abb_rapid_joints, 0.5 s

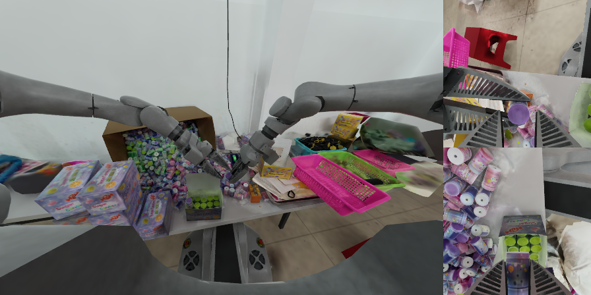R joints 23 -60 -108 -125 -118 45 -39, 166 -28 210, 0 50 -87, -100 0 0, 28. L joints -35 62 132 -113 -5 -35 -30, 166 6 241, 1 -69 -72, -26 70 -67, 41. Base. Camera -241 24 603, 86 -1 -50, -1 -100 0
T_ROB_R: MoveAbsJ [22.8,-60.0,-107.8,-125.0,-118.2,44.7,-39.0], vmax, fine, tool0;
T_ROB_R: g_MoveTo 27.8;
T_ROB_L: MoveAbsJ [-34.7,61.6,132.5,-113.1,-4.9,-34.7,-29.7], vmax, fine, tool0;
T_ROB_L: g_MoveTo 40.9;
Set_base [0.0,0.0,0.0];

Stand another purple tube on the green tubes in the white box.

T_ROB_R: MoveAbsJ [22.7,-60.0,-107.8,-124.9,-118.3,44.8,-39.1], vmax, fine, tool0;
T_ROB_R: g_MoveTo 24.5;
T_ROB_L: MoveAbsJ [-33.1,58.3,131.9,-114.5,-4.5,-29.8,-28.4], vmax, fine, tool0;
T_ROB_L: g_MoveTo 25.9;
Set_base [-0.1,0.0,0.0];
